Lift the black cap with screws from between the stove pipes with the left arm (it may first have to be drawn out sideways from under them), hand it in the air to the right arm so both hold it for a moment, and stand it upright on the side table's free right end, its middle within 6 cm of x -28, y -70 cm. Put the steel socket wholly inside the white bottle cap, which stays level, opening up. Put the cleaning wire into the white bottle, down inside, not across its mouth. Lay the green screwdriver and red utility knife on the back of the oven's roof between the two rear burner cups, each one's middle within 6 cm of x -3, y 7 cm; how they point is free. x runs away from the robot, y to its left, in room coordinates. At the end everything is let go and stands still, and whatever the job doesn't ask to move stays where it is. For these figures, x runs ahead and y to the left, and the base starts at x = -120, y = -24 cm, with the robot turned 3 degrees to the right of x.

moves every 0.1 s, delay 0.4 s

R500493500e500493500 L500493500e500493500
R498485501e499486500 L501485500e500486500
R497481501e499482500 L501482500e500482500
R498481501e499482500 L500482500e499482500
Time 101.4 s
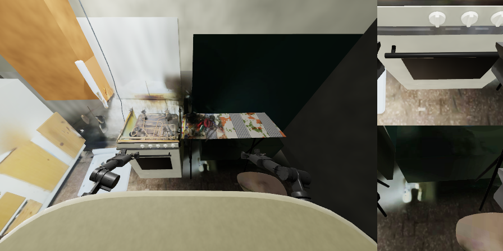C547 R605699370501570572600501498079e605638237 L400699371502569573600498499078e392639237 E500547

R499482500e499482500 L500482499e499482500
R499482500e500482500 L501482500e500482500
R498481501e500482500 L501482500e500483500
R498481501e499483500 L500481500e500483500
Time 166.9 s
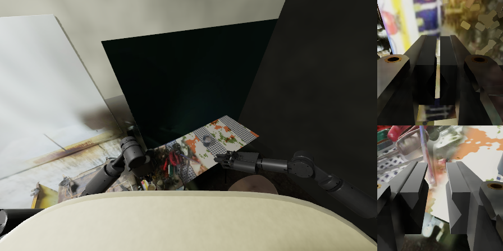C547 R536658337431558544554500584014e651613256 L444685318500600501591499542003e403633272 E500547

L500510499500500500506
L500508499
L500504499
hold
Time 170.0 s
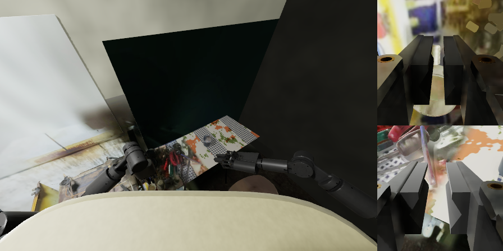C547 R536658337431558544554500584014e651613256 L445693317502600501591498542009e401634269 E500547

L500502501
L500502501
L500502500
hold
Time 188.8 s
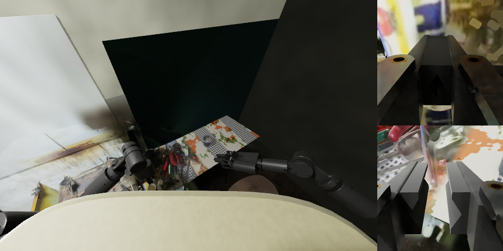C547 R536658337431558544554500584014e651613256 L445692316501600501591499541000e401634269 E500547

L498500504
L497500505
L496500505
L496500506
L497500506
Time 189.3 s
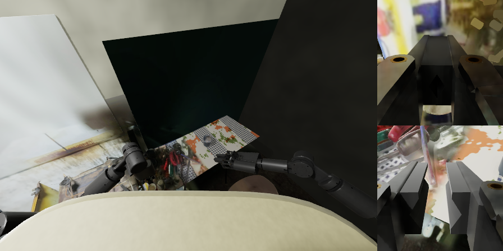C547 R536658337431558544554500584014e651613256 L444693317501600501591499541000e400634269 E500547

L497500506
L496500506
L497500505
L497500504
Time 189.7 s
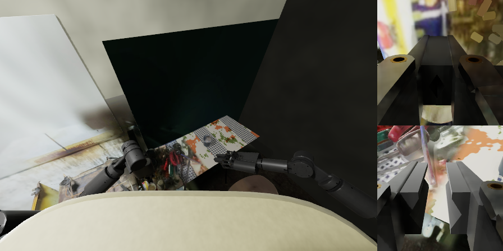C547 R536658337431558544554500584014e651613256 L443693320501600501591499541000e400634271 E500547

L498496502
L499493501500502500500
L500495500500509500514
L500496500500514500506
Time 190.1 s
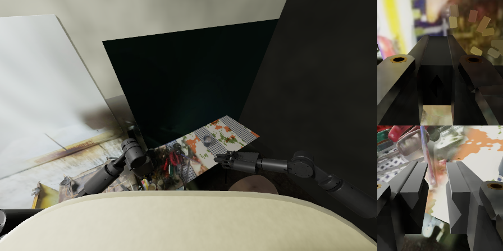C547 R536658337431558544554500584014e651613256 L442693322501600501591499541000e399633272 E500547

L498497499500521500508
L498498499500527500500
L498499499500531501506
L498499499500534500506e491495507
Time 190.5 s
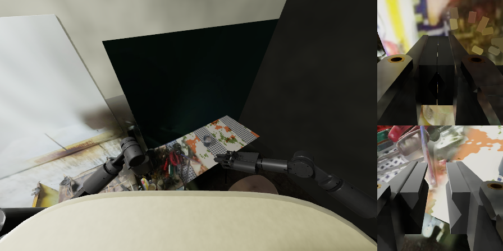C547 R536658337431558544554500584014e651613256 L441691322501600500595499530007e397632274 E500547

L498498499500535500510e492496505
L499499498500534500507
L499499499500535500510
L498498499500535500507
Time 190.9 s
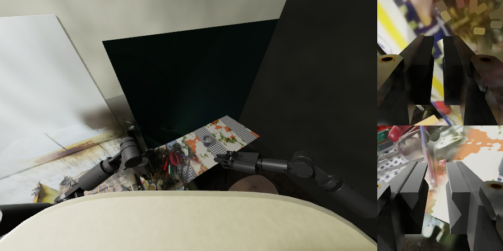C547 R536658337431558544554500584014e651613256 L441690321501600500598499482010e391629278 E500547

L498499499500532500509e497498501
L498499499500528501507e502502497
L499500499500521500507
L499501499500518500505
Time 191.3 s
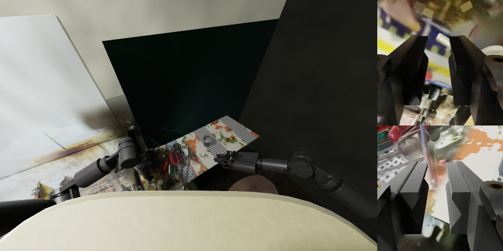C547 R536658337431558544554500584014e651613256 L440690320501600500574499433020e386627281 E500547

L499503500500511500500e503504495
L499505500500504500500e508508490
L500504500
hold
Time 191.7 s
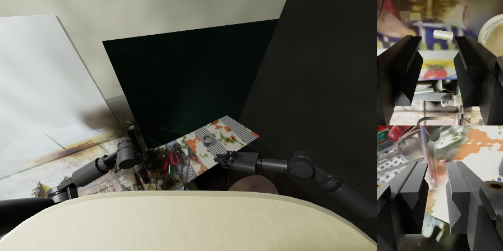C547 R536658337431558544554500584014e651613256 L439690319501600500545499411027e385626281 E500547

hold
hold
L500502499500501501500
L501505498500502501500
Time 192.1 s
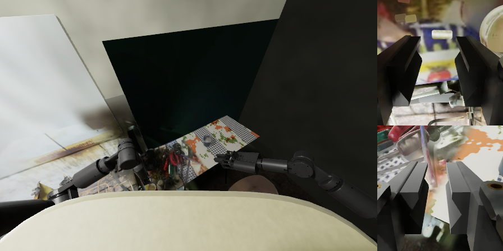C547 R536658337431558544554500584014e651613256 L439691319501600500542499409027e386627280 E500547

L501505498
L500505499e509507491
L501503500e509506492
hold
hold
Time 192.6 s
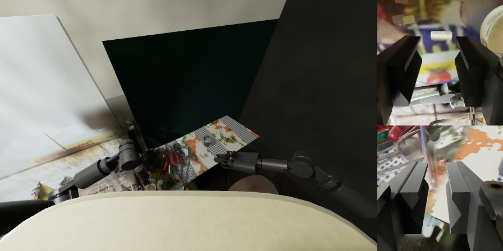C547 R536658337431558544554500584014e651613256 L440692319500600500540500409027e387628280 E500547

hold
L500500500500501500487
L500500500500501500487
L499500500500500500490
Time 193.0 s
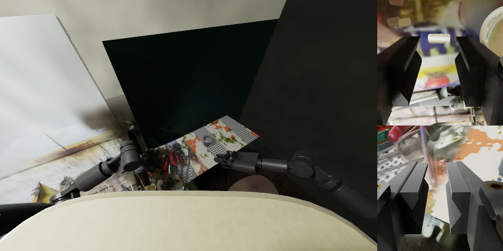C547 R536658337431558544554500584014e651613256 L440693319500600500540500408027e388629278 E500547

L499500499
hold
hold
hold
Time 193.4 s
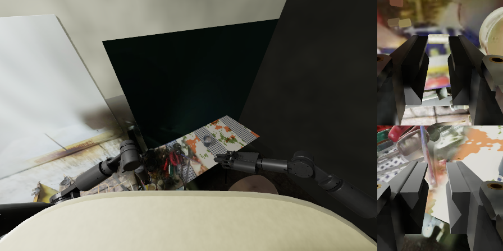C547 R536658337431558544554500584014e651613256 L440693319500600500540500408016e389629277 E500547

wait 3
L500501500
hold
hold
L500501500e508504495
L500500500e509505494
L501498500
L501497500
L500496500
L500494500
L500493500e508502498
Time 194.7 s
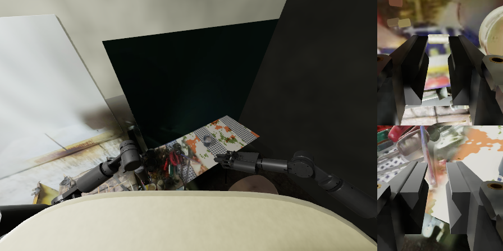C547 R536658337431558544554500584014e651613256 L440693319500600500539500408016e390630276 E500547

L500496500e507502497
hold
hold
hold
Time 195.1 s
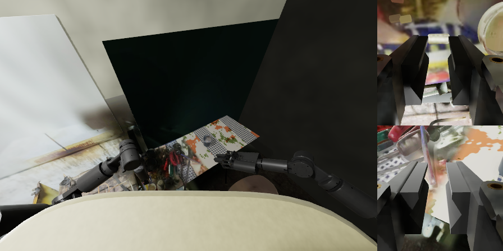C547 R536658337431558544554500584014e651613256 L439691319500600500539500408016e391630276 E500547

L500496500
L500491500
L503489495
L505490491
L507495485
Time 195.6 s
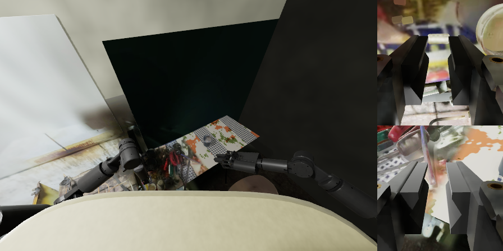C547 R536658337431558544554500584014e651613256 L439690319500600500539500408016e392631276 E500547

L510499481e515509485
L510501480e518510482
L510501480
L507503487
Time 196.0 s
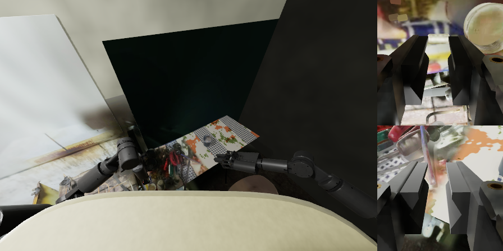C547 R536658337431558544554500584014e651613256 L441686315500600500539500408016e395632275 E500547

L504506494
L502504498500500500512e507503493
L501501499500500500512e507502495
L500500499500499500509
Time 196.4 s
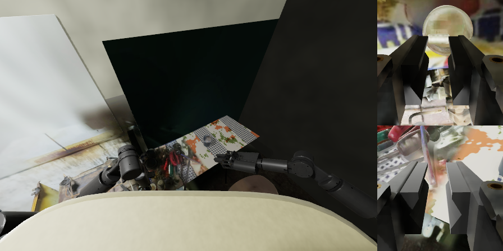C547 R536658337431558544554500584014e651613256 L445687307500600500539500408016e399635269 E500547

hold
hold
hold
hold
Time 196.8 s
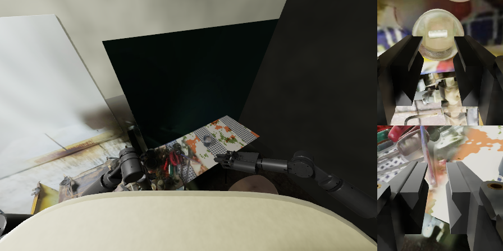C547 R536658337431558544554500584014e651613256 L446688307500600500539500408025e400635267 E500547

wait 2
L500497500500500500505
L500494500500500500505
L500489500500500500514
L501485500500500500512
L501488500500500500512e512499501
L500492501500500500506e510500499
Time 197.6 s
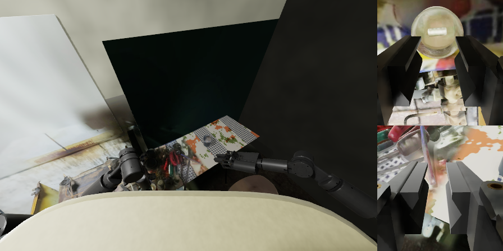C547 R536658337431558544554500584014e651613256 L445687307499600500539500408028e401635267 E500547

L500496500
hold
hold
hold
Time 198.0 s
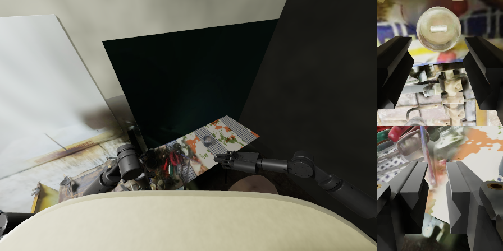C547 R536658337431558544554500584014e651613256 L446682307499600500540500408042e404635268 E500547

L502497503500498500500
L503495506500495500500
L507491514500490499500
L510487520501485499500
L514487528501478499500
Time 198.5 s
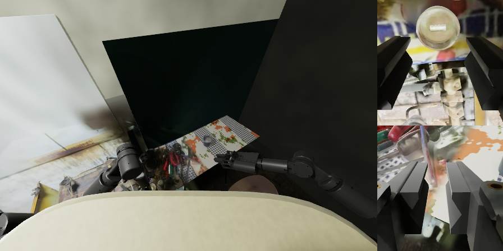C547 R536658337431558544554500584014e651613256 L446682307500600500540500408042e406634269 E500547

L516489534501474499500
L518498538502472499506e515485521
L520507540502470499506e510485521
L518510538501471499507
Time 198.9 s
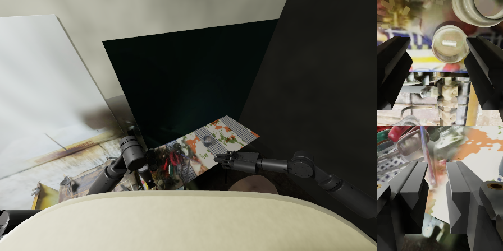C547 R536658337431558544554500584014e651613256 L450677315500600500561500421042e412631273 E500547

L517510536501473499500
L515507529502479499505
L512505523502483499500e499488516
L507504516501488499500e490490517
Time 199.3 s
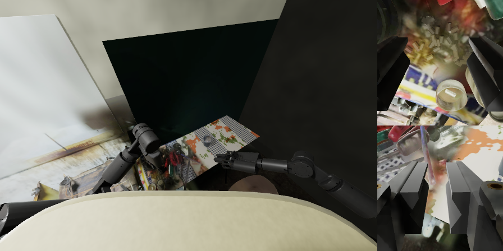C547 R536658337431558544554500584014e652613256 L459680334501600503592500461048e420625281 E500547

L503502510500494500500
L502501504
Le496499503
Le495500502
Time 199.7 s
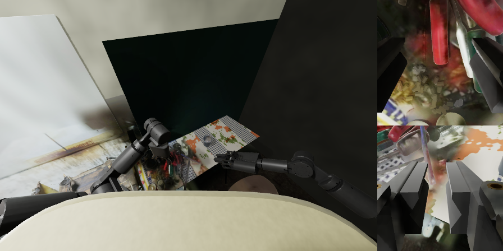C547 R536658337431558544554500584014e651613256 L463682343502600505598499482050e423621286 E500547

hold
hold
hold
L499504498500500500491
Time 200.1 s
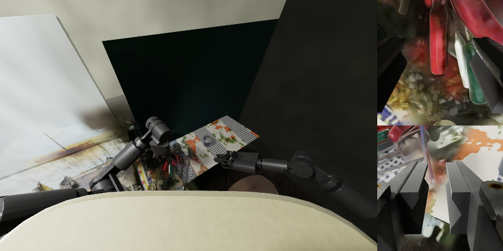C547 R536658337431558544554500584014e651613256 L463682344501600504599499485050e422619288 E500547

L499508497500500500491
L498512495500500500477e484504501
L498516495500500499485e480504502
L497514497500500500491
